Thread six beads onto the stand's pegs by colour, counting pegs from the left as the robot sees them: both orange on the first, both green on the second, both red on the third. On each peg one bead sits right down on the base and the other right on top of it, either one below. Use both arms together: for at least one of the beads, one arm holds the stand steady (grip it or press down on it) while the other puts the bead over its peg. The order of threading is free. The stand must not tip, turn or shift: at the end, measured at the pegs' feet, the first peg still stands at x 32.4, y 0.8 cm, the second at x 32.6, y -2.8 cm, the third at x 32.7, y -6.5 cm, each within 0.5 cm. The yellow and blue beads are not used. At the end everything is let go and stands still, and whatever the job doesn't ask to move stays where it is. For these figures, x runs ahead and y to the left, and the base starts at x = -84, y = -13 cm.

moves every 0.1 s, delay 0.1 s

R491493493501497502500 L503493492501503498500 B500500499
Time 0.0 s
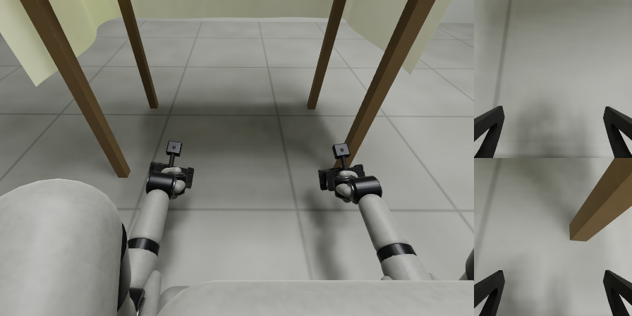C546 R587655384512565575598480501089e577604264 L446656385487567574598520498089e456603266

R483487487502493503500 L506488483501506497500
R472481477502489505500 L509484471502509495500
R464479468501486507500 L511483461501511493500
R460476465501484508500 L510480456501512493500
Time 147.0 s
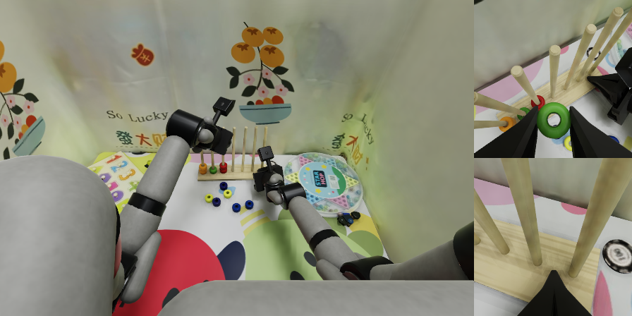C546 R521663390469554579593500536000e555602275 L491617382532572562589501453027e453595276

R498492504 L487472511501489500500
R499493504 L487473517501489500500
R499493504 L487474518501490500500
R498492504 L491487510501494500500
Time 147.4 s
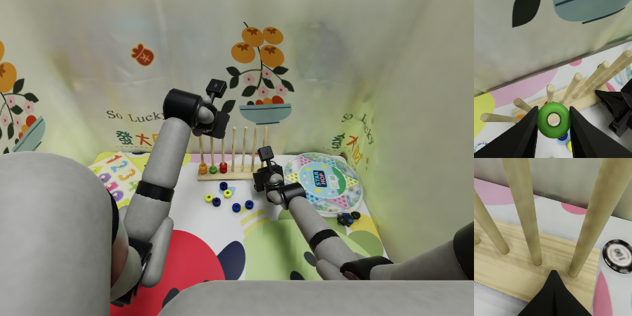C546 R521663390469554579593500536000e555602275 L487607386524571566594500465027e458594280

R499494503 L492498510
R500496502 L490503513
R499497501 L488502515e494490508
R500499500 L491497514e493490507
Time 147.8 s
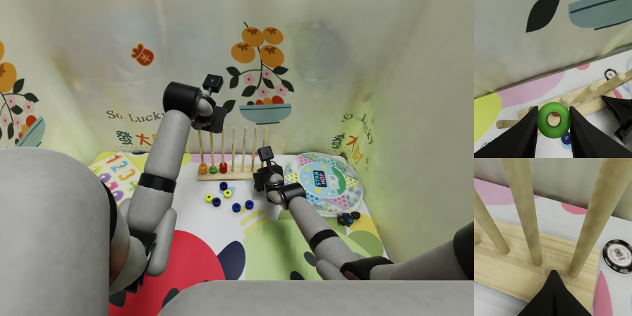C546 R521663389469553579593500536000e555602275 L486608390524571566594500467027e459592283

L491498510
R500501499 L491501506
R501502499 L491503503
R501503498 L491505502
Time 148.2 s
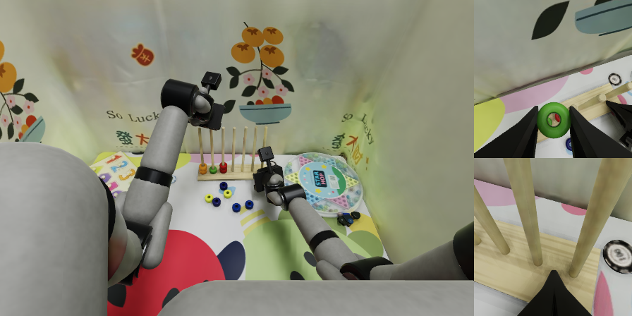C546 R521663390469552580593500536000e555602275 L484608392522571567594501467027e458590284

R502504497 L492506502
R502504497 L492506501
R502504497 L494505501
R502504497 L496504501
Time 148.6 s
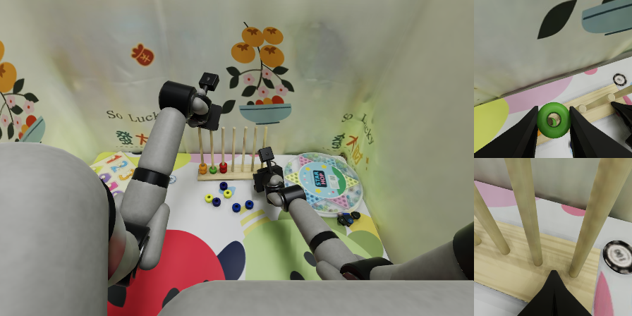C546 R521663390469552580593500536000e555602274 L482609392522571567595502468027e457590284

R502504497 L497502501
R502504497 L497502501
R502504497 L497502501
R502504497 L497502501
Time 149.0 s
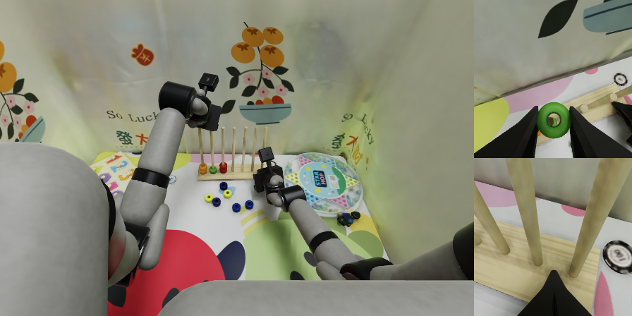C546 R521663390469551580593500536000e555602274 L482609392522571567595502468027e457590284

R502504498 L497502501
R502504498 L497502501
R502503497 L497501500
R502503497 L498500500
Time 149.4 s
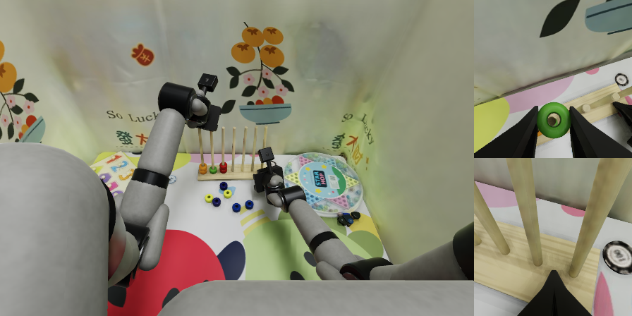C546 R521663390469551580593500536000e555602274 L481610392521571567595502468027e457590284

R502503497
R502504497
R502503498
R501503498 L498502499
R502504497 L498505499
R502504497 L499504498
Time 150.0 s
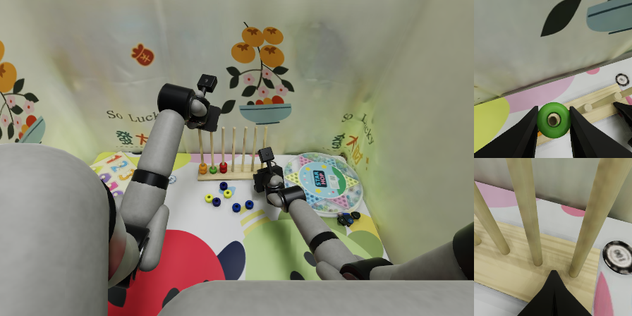C546 R521663390469551580593500536000e555602274 L481611392522571567595501468027e457591283

R501503497
R502503497
R502504497
R501504497
R502503497
R502504497
R501504497
R502503497
R502503497
R501503498
R502503498
R502504497
R502503497
R502503498 L500501500
R502504497 L500503500
R502504497 L500505500
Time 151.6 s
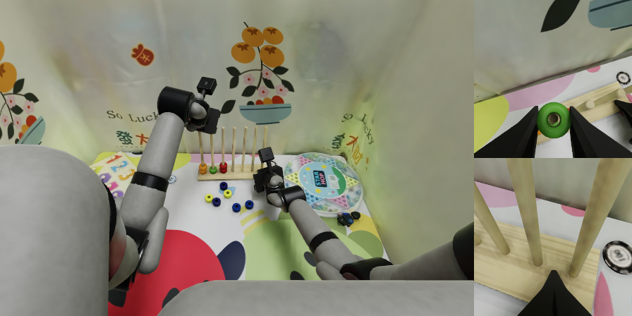C546 R521663390469551580593500536000e555602274 L481612392522571567595501468027e456591282

R502504497 L500506500
R501503497 L500508500
R502503497 L500505500
R502504497 L500502500
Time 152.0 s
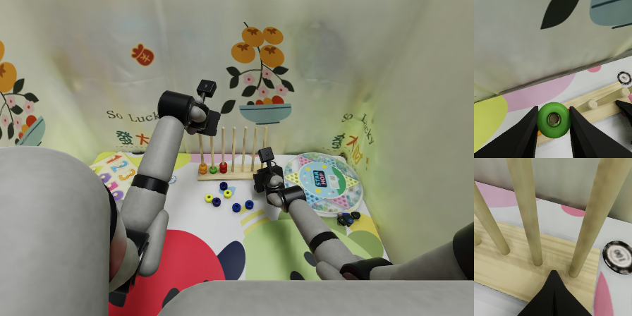C546 R521663390469551580593500536000e555602274 L481614392522571567595501469027e457592282

R502504497
R501503497
R502503497
R501504497
R501503497
R502504497
R502503498
R501503497
R502503497
R502504497
R501504497
R501503498
R501501499 L500503500500500500509
R500499501 L500507500
L500512499502498499500
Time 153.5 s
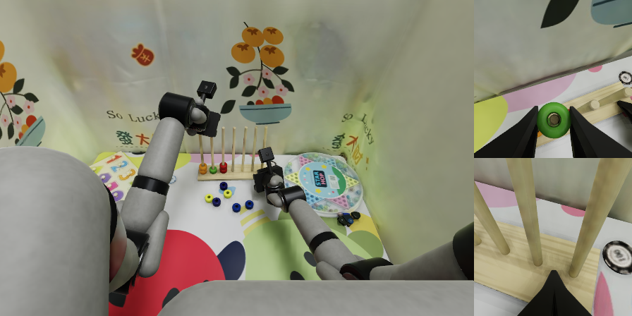C546 R521663390469551580593500536000e555602274 L481615393522570568595501468027e457593281

L500516499503497498500
L499518498505495498500
L499514499507494498500
L499515498507494497500
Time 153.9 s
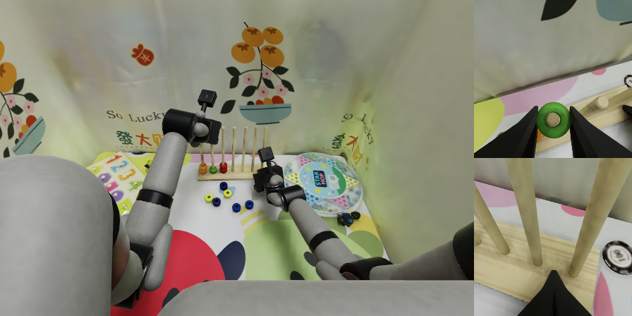C546 R521663390469551580593500536000e555602275 L481622392520565574596502473027e459597276

L499514498507494497500
L499514498507494497500
L499515498507494497500
L499516498506494497500
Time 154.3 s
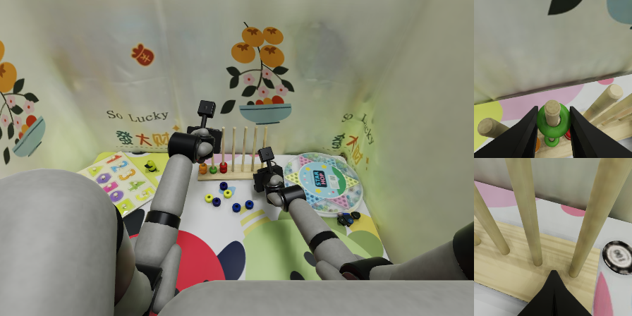C546 R521663390469551580593500536000e555602275 L481626393516554583598502480027e463602271

L499519498505494498500
L499521498503496498500
L499524497501497499500
L499525498
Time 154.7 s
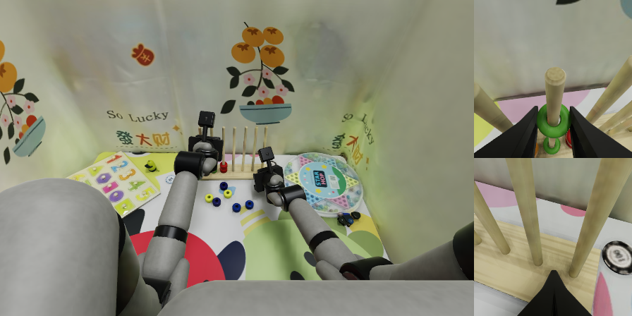C546 R521663390469552580593500536000e555602275 L480633393512548587599502486027e466604267

L498525498
R499496501 L498524498
R498493503 L498524498
R498493503 L498515498
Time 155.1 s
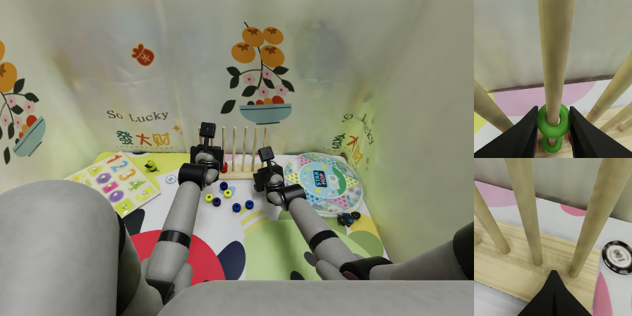C546 R521663390470553579593500536000e555602275 L480643393511548587599502486027e468605267

R498493503 L498512499
R498493503 L498512500
R498493503 L498513500
R498493503 L498506501
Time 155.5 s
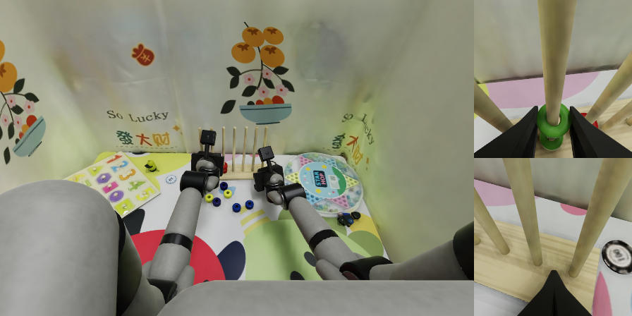C546 R521663390470553579593500536000e555602275 L480649392511549586599502487027e468605267

R498493503 L498504501
R499494503 L498504502
R499494503 L498505502
R499494503 L498503502
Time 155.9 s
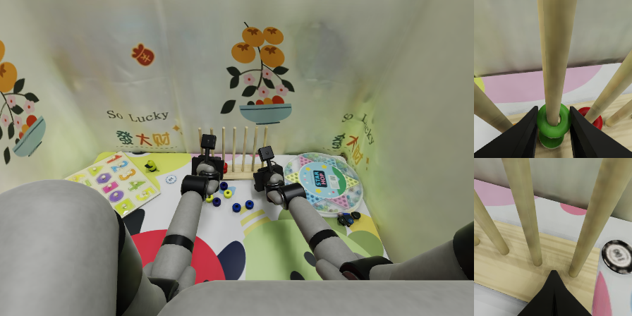C546 R521663390470553579593500536000e555602275 L480652392511550586599501487027e469605268

R499494503 L498502502
R499494503 L498503502
R499494503 L498501502
R499495502 L498497502
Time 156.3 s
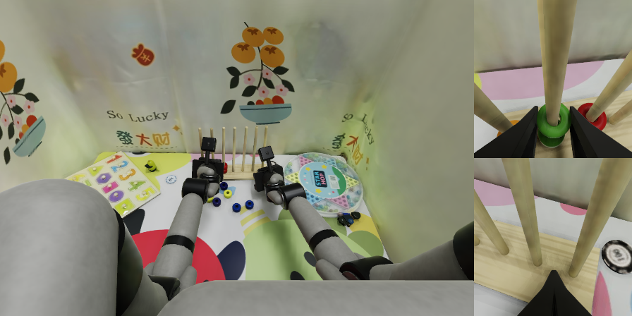C546 R521663390470553579593500536000e555602275 L480655392511550586599501487027e469604268

R499495502 L498495503
R499496502 L498496503
R499496502 L497495503
R499496502 L497496503
R499496502 L497495503
R499496502 L498495503
R499497501 L497495503
R499497501 L497495503
R499498500 L498495502
R499498500 L498495503
R499498501 L497496502
R499497501 L497496502
R499497501 L498496502
R499498500 L497496502
R499498500 L497496502
R499498501 L498496502
R499497501 L497496504
R499497501 L496496505
R499498501 L496495506
R499498500 L497494504
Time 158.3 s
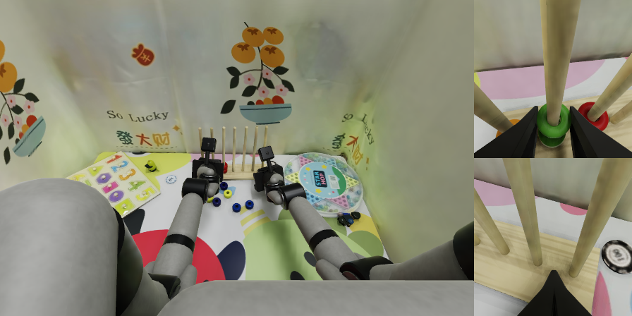C546 R521663390470553579593500536000e555602275 L480655393511550586599501486027e469604269

R499497501 L497495503
R499498500 L497496503
R499498501 L497496503
R499498501 L497495503
R499497501 L497495503
R499497501 L497495503
R499498501 L497495502
R499498501 L497495503
R499497501 L497496502
R499497501 L497495502
R499497501 L497496502
R499497501 L497497502
R499497501 L497496502
L497496502
L497496502
R499498500 L497496502
R498494502 L497496502501499499514
R498490505 L497496502501499499508
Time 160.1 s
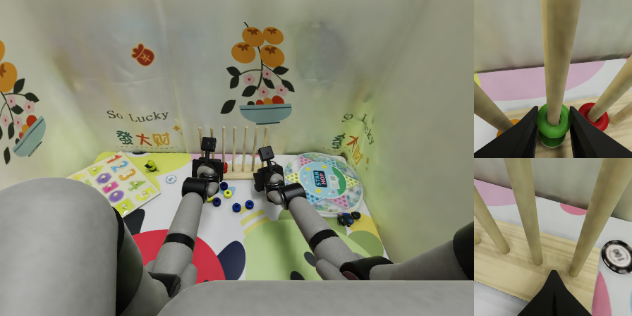C546 R521662390470553579593500536000e555602275 L480655393511549586599501486033e469605268

R498492504 L495490491
R499495502 L493484479
R499498501 L485486471499501500500
L481495467496502500500
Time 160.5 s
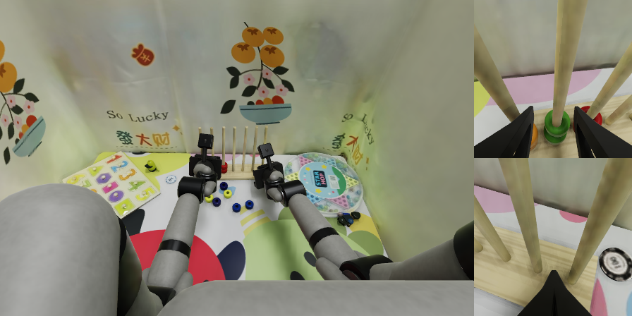C546 R521661391470553579593500536000e555601275 L478647388512547587599501486036e466607262

L476495469496502501500
L473492473498503500500
L471492474498503500500
L471493473497503501500
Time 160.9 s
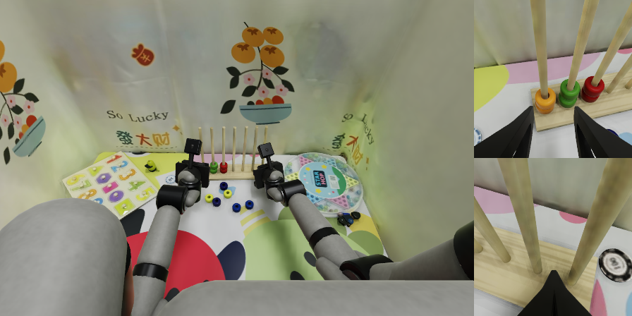C546 R521660391470553579593500536000e555601275 L468644377516549585598501481036e458608251

R500493498 L473492474497503500500
R499487497 L472492474497503500500
R500485497 L475493476498503501500
R506488484500499499506 L481495480498503500500
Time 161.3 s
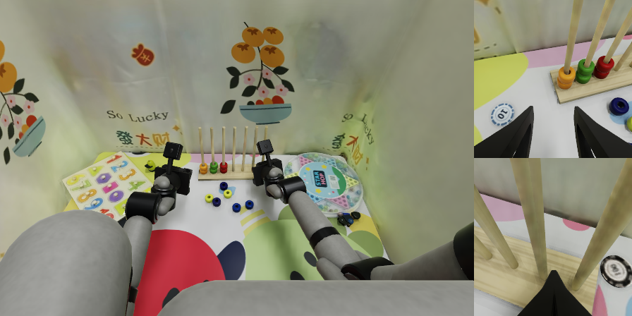C546 R519655391469552580593500537000e557603272 L458640368520551583597502476036e451607242

R509489470499497499506 L484496483498502500500
R510495470499497499506 L488496487
R519497475498500499515 L494498493
R525493477498501499515 L498500496
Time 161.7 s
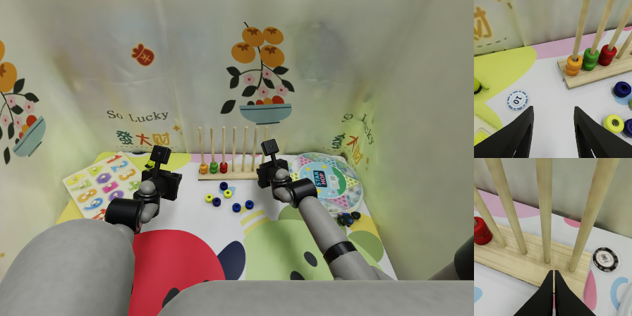C546 R524650382467553578592500539008e563606263 L454639363522552582596502474036e447606237

R528489479500501499508 L498499498
R530491480500502499514 L498499498
R526495481499501499513 L498499499
R519496484499501500507 L498499499
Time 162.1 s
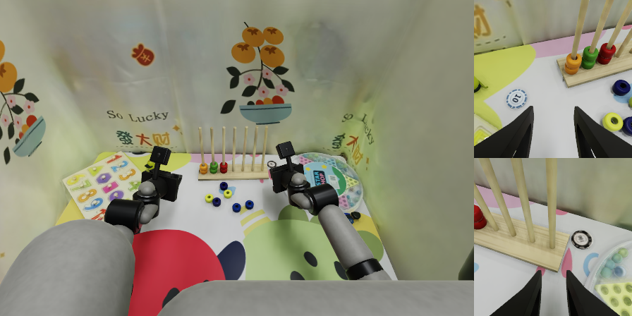C546 R534645375469552580593499537028e570608255 L454639363522553582596501474036e447606237

R515496487 L499499499
R511497489
R509498491499500500507 L499499499
R508498493499500500507 L499499499
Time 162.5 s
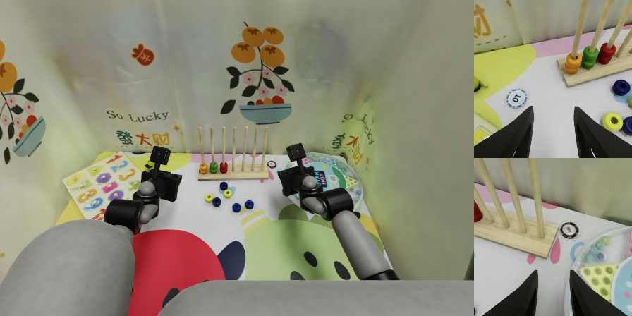C546 R539643371470552580593500536031e573608250 L454639363522553582596501474036e447606237

R507498493 L499499499
R507498494 L498499499
R506499494
R506498494
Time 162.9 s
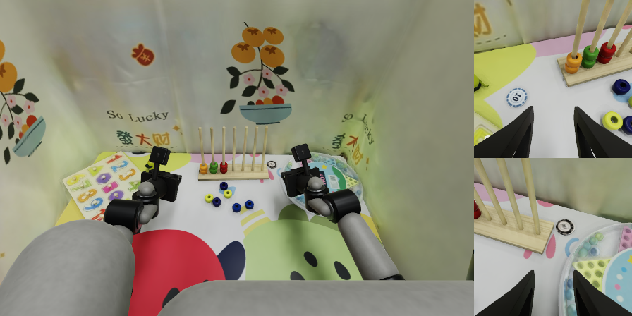C546 R542642370470552580593500536034e575608248 L454639362522553582597501474036e447606237

R505499494
R502500496
R500501497
hold
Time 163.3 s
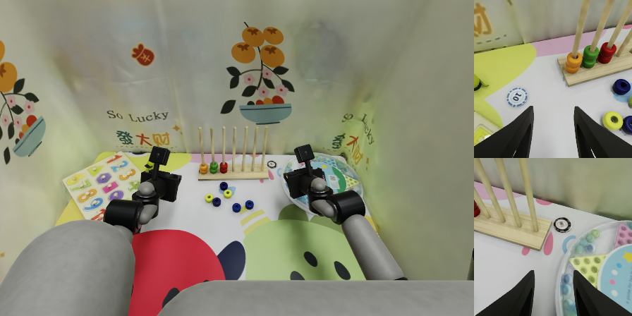C546 R543642369470552580594500535034e576608247 L454639362522553582597501474036e447606237

hold
hold
hold
hold
hold
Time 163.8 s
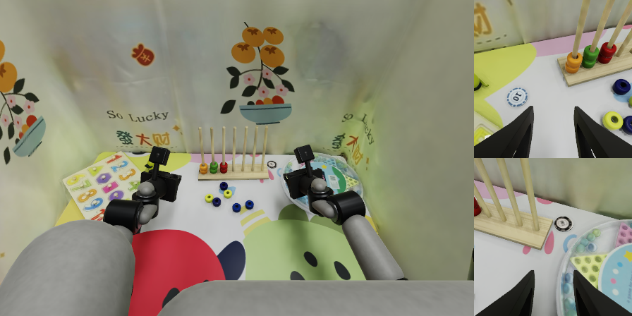C546 R543642368470553579593500536034e576608247 L453639362522553582597501474036e447606237

hold
hold
hold
hold
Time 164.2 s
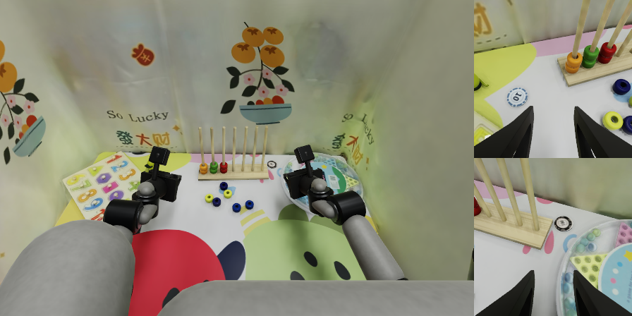C546 R543642368469553579593500536034e576608247 L453639362522553582597501474036e447606237

hold
hold
hold
hold
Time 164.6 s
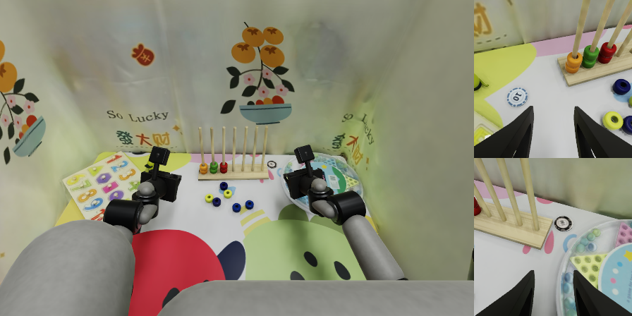C546 R543642368469553579593500536034e576608247 L453639362522553582597501474036e447606237

hold
hold
hold
hold
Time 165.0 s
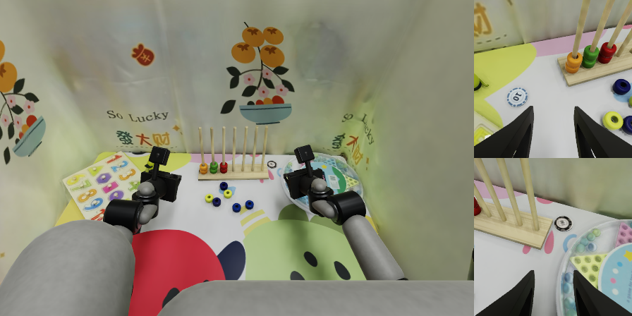C546 R543642368469553579593500536034e576608247 L453639362522553582597501474036e447606237

done
